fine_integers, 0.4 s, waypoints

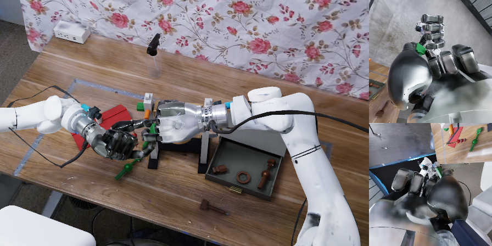R 394 -27 448, 23 57 -79, 50 -77 -40, 25, tips 2 -154 238, 2 -189 240, 9 -149 145, 31 -152 138, 49 -153 126. L 396 -16 440, 48 -75 45, -86 -50 7, 32, tips -34 151 226, -33 194 224, -17 159 128, 3 162 122, 21 171 111. Camera -113 -283 1311, 53 19 -83, 33 -94 0
39442,-2740,44756,-24911,-5949,-5003,2507,195,-15413,23772,220,-18918,23956,918,-14917,14496,3073,-15190,13823,4941,-15305,12630,39596,-1559,43966,11663,-5808,18109,3190,-3378,15071,22627,-3295,19397,22431,-1698,15866,12796,317,16215,12205,2071,17066,11078

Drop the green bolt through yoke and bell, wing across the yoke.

39541,-2117,43848,-24900,-5969,-4963,2490,194,-15413,23773,219,-18920,23957,912,-14926,14485,3073,-15190,13822,4940,-15306,12629,39601,-1560,43995,11657,-5800,18110,1941,-3413,14998,22652,-3301,19410,22434,-1698,15865,12797,317,16215,12205,2065,17077,11070
